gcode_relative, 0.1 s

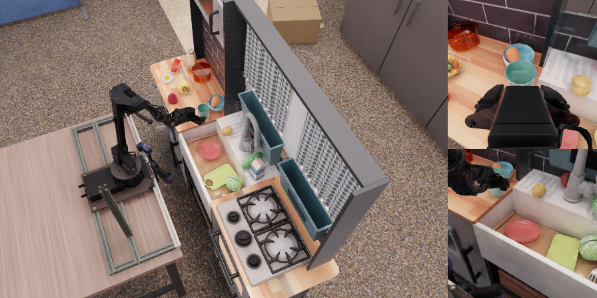R 309 129 58, 76 33 -56, 39 -92 0, 53. Camera 27 -741 1214, 22 50 -84, 91 -42 -1

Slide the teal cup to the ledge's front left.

G91 G1 X0.0 Y0.0 Z0.0 A0.0 B0.0 C0.0 S53.2
